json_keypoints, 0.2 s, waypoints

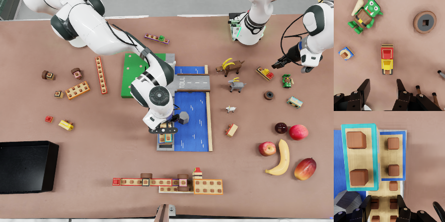R 576 9 86, -2 2 -100, 2 -100 -2, 46. L 273 601 133, -21 -17 -96, 67 -74 -1, 48. Camera 855 34 1047, -33 -1 -94, 0 100 -2
{"right": {"points": [578.5, 6.9, 205.5, 575.6, 42.0, 86.1, 577.2, -23.9, 84.9]}, "left": {"points": [298.1, 621.5, 248.2, 295.9, 575.5, 132.2, 250.2, 626.2, 133.1]}}

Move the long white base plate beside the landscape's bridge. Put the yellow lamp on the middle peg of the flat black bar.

{"right": {"points": [583.2, 9.3, 189.2, 583.4, 22.2, 69.2, 582.9, -3.4, 69.2]}, "left": {"points": [298.4, 621.6, 248.2, 296.2, 575.8, 132.3, 250.8, 626.1, 133.1]}}
